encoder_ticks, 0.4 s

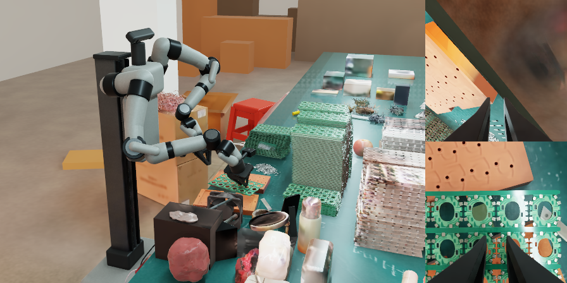R joints -10 33 -22 -117 -28 46 -75, 477 -112 65, 14 45 -88, 96 -29 0, 20. L joints -63 40 -116 -129 -29 65 -25, 268 60 57, 44 -7 -90, -69 61 -39, 13. Camera 879 -1673 828, -30 89 -34, 95 32 0
1933,2427,1798,719,1730,2569,1191,20,1334,2504,724,579,1720,2786,1768,13

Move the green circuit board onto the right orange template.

1963,2508,1886,747,1788,2409,1149,0,1232,2558,685,597,1711,2609,1736,15
